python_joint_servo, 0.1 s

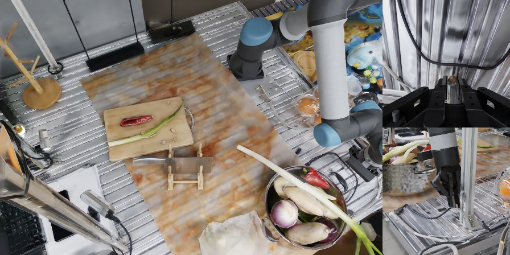R joints -171 -59 102 -127 -75 72, 544 292 59, -13 24 -96, -89 -46 0, 14. Camera 787 -430 1036, -45 11 -89, 17 98 4
arm.servo_j([-2.976, -1.037, 1.775, -2.216, -1.307, 1.250])
arm.gripper.move(0.014)

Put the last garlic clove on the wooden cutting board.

arm.servo_j([-2.984, -1.046, 1.764, -2.202, -1.307, 1.244])
arm.gripper.move(0.000)
